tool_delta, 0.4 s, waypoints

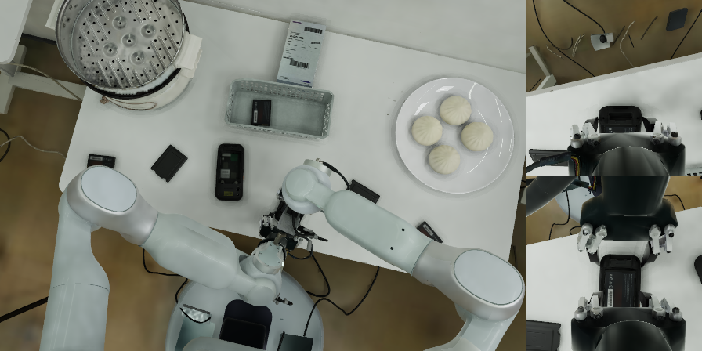R 76 1200 85, -2 100 -3, -89 0 45, 58. L 55 1214 42, 23 86 45, -89 0 46, 70. Camera 1233, -1 99 13, 100 1 0

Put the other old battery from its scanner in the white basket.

R500500505500500500491 L500500500500500500490
